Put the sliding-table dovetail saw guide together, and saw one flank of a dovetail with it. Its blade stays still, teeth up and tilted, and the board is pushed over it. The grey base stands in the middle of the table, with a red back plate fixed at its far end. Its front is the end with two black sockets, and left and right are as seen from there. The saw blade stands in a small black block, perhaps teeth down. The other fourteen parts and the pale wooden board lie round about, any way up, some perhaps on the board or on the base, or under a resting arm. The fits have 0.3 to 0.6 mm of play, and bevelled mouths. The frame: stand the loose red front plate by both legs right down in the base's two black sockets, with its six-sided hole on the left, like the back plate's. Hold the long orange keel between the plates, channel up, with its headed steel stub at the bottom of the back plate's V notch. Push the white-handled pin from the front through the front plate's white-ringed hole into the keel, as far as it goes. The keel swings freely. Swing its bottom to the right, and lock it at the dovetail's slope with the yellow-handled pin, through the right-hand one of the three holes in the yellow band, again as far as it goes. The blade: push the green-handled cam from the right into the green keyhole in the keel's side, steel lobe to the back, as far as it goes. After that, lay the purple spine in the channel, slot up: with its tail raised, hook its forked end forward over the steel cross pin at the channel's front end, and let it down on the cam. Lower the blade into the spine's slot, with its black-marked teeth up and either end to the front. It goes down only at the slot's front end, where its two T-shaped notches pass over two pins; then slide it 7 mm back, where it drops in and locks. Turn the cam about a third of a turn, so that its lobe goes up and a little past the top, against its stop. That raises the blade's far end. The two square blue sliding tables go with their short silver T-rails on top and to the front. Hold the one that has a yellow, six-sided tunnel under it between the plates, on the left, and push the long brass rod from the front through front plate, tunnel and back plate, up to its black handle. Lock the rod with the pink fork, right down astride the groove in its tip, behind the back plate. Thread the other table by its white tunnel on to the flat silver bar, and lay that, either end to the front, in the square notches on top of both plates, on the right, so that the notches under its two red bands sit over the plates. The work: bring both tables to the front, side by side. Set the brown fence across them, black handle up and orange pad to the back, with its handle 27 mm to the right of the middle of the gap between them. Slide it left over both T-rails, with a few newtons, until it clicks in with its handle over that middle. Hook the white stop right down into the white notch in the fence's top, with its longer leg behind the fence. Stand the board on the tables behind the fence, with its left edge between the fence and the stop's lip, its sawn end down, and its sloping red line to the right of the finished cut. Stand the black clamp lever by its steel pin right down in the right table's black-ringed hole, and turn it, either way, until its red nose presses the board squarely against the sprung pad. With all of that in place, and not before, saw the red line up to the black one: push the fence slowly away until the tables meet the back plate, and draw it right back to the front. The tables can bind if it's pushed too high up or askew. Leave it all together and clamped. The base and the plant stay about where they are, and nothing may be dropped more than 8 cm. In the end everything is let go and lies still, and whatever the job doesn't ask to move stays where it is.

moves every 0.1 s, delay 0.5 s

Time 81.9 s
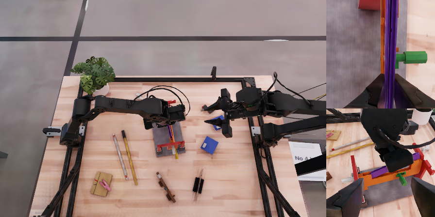C564 R542688333415553507509501600045 L507731345520594527596475516008

L501501496
L501500497
hold
hold
